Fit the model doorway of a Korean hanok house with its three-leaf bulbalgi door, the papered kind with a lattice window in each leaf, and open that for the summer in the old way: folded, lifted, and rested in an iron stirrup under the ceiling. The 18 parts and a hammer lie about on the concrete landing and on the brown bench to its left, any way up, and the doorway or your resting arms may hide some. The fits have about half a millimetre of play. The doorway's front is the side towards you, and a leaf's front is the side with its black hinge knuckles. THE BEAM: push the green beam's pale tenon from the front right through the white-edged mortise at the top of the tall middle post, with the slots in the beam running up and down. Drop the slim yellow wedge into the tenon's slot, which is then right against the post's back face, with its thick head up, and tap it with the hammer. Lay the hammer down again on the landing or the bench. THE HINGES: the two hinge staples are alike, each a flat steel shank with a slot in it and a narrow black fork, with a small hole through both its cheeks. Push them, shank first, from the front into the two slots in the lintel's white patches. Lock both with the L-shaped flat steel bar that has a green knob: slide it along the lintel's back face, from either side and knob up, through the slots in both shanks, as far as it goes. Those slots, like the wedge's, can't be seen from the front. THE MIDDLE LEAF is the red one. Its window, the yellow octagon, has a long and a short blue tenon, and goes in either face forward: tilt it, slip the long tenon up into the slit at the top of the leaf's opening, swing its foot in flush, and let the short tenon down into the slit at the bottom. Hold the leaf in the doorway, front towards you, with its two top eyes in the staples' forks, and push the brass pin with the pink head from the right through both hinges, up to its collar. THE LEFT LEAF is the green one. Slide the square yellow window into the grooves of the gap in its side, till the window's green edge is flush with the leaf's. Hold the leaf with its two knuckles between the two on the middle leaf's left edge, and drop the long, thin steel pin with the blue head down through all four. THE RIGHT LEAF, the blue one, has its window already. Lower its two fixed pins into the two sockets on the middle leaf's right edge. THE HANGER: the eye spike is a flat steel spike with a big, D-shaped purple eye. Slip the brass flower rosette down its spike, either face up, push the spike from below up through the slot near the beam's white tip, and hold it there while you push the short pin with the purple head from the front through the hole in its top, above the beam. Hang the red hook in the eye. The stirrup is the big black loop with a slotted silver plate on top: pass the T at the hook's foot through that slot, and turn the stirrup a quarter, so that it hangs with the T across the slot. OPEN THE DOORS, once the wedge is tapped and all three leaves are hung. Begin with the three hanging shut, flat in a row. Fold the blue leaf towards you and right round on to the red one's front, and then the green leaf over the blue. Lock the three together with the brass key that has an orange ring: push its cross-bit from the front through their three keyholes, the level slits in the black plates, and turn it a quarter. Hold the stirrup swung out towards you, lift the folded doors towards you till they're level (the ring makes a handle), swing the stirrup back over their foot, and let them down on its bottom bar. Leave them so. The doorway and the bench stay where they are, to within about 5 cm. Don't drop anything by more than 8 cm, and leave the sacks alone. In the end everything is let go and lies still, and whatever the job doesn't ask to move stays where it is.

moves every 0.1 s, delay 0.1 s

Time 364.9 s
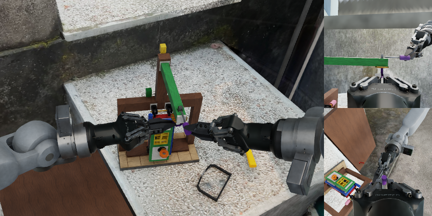C543 R521627375420542544450414491012e637603271 L518639388597490522522498402006e383623308

hold
R499501501
R498501503
R498501504
R499501505
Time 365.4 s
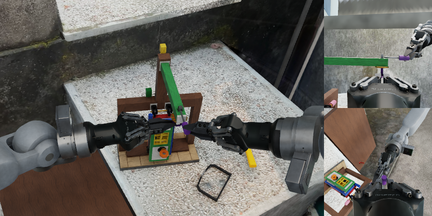C543 R520628375420542543450414491012e636602272 L518639388597490522522498402006e383623308

R499501506
R499501504
R499501504
R499501505
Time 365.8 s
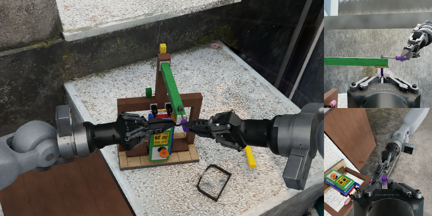C543 R520628377420542543450414491012e635601273 L518639388597490522522498402006e383623308

R499501505
R499501503
R499501504
R499501505
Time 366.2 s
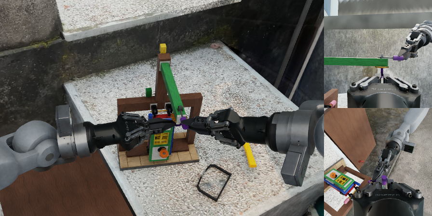C543 R519628379420542543450414491012e635599274 L518639388597490522522498402006e383623308

R499501505
R499501503e500502505
Re501504504
hold
